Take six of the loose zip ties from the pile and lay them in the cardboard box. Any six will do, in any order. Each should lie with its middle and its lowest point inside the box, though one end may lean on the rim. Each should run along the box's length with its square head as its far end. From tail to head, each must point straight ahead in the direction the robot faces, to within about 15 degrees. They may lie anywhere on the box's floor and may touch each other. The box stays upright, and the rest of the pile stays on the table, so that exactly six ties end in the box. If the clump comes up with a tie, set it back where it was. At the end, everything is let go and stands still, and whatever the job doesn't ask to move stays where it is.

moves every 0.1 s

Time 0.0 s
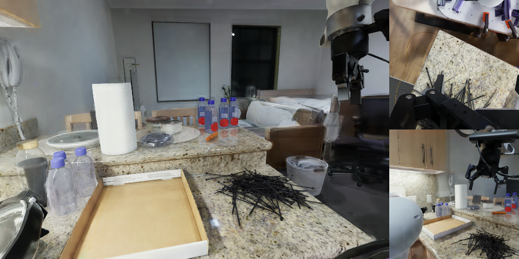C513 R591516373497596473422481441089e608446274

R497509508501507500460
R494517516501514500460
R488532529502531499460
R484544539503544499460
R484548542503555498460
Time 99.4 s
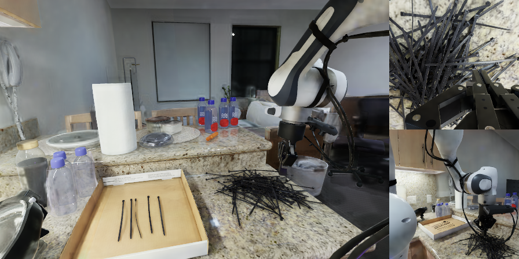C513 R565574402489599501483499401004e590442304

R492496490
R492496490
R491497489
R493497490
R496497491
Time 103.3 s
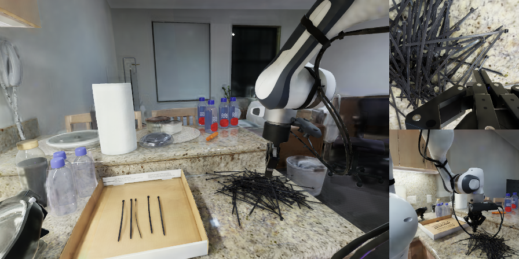C513 R549573395491600503469500405004e588442300

R417498469501536502496
R417498468502541503496
R419498470502543503496
R420499472502544502496
R420500474501544502496
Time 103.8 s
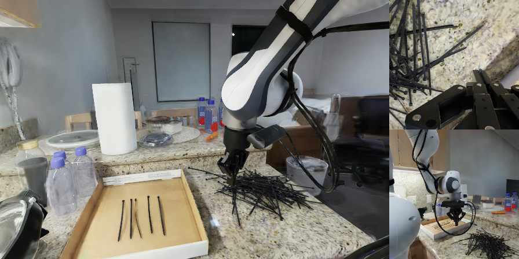C513 R518572383492599510429501430004e582442299

R419503475501542502496
R417505475501540503496
R421519476500534502496
R426532477499528502496
R442547483498519501496
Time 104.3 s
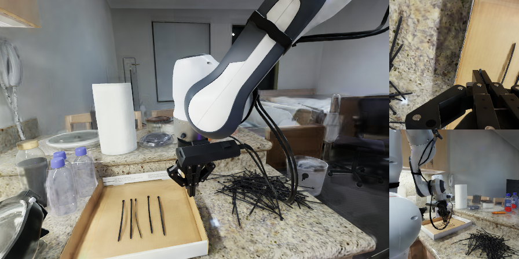C513 R490575373495599516407502465004e574445309

R455557488497512501496
R469558493497507501496
R479554497497505501496
R487542499498504501496
R491531500499503500496
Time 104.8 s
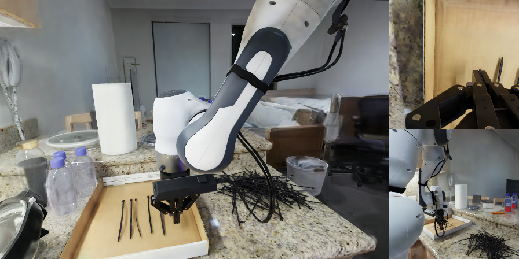C513 R480593371496599513404500471004e565453326

R493518500
R495508499
R496502499
R498500499
hold
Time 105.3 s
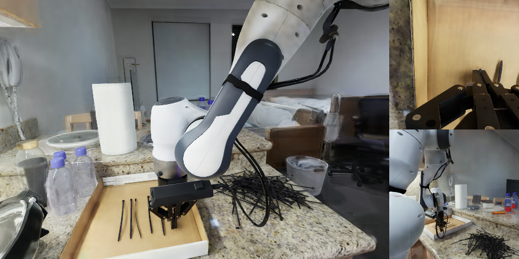C513 R479596371496599512404500471004e563455329

hold
hold
hold
hold
hold
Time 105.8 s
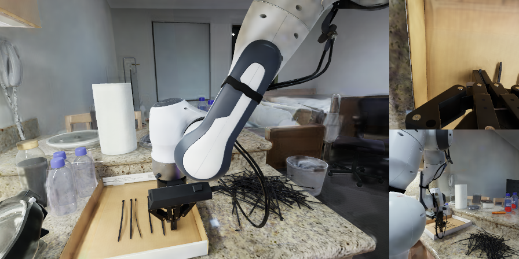C513 R479597370496599513404500473004e562455328

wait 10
R502501499
R502501499
R502501499
hold
hold
hold
hold
hold
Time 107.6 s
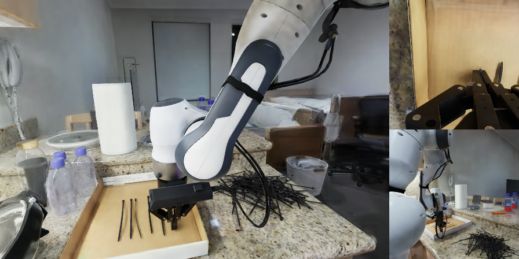C513 R479597370496599514404500473004e562455328

R500499500500500501514
R500499500500500501513
R500488500500500501513
R500478501
R500456500
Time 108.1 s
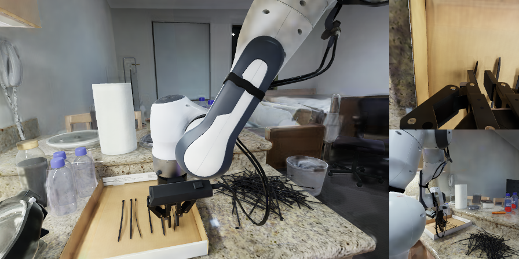C513 R479595371495599515404499473017e563454327

R502438498
R509425493
R516419489
R527427483499499497500
R535438478499499497500
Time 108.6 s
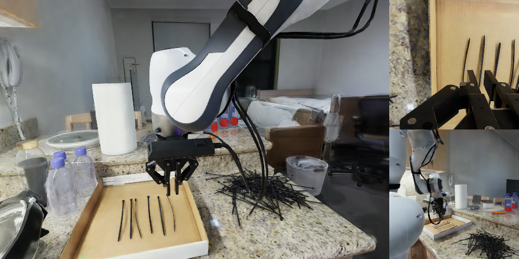C513 R480568370494599515404498474017e572445309

R538452476
R537462477
R531472480
R525478483
R516487487
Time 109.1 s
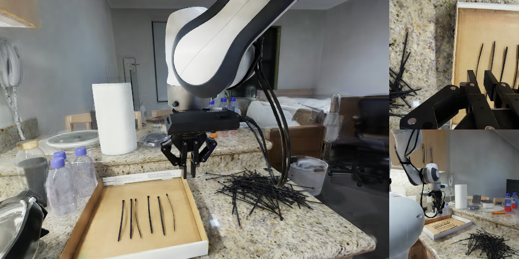C513 R491555365496599517403501474017e582442291

R509493489497498500500
R503498491497498500500
R500500491496498500500
R498500492496498500500
R497500492496498500500
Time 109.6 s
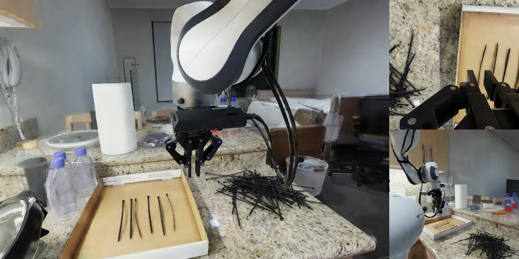C513 R493554364496599516404500474017e583442287

R497500494497498500500
R497499496
R498499498
R498498500
R498498501
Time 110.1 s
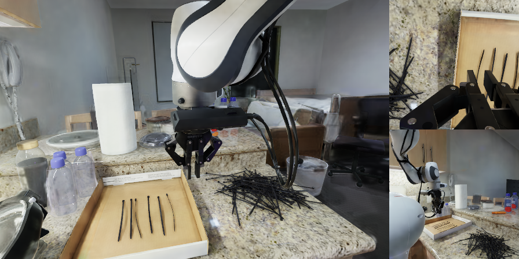C513 R493554363496599514404500472017e584442287

R498498501
R498499501
hold
hold
hold
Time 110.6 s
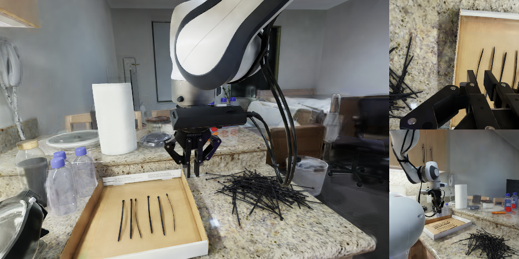C513 R493553363496599514404500472017e584442287

hold
hold
hold
hold
hold
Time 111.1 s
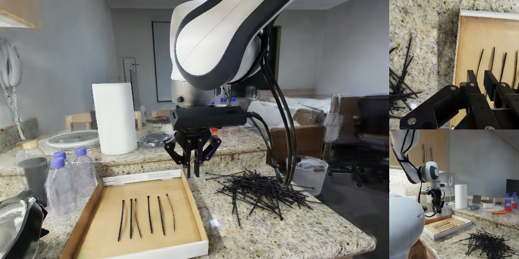C513 R493554363496599514404500472017e584442288

hold
hold
hold
hold
hold
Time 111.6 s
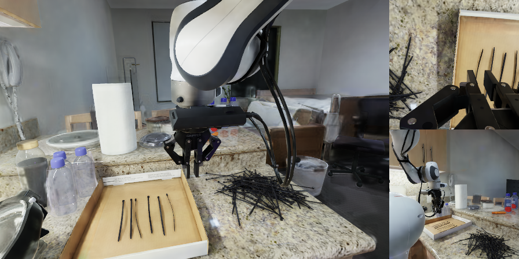C513 R493554363496599514404500472017e583442288

done
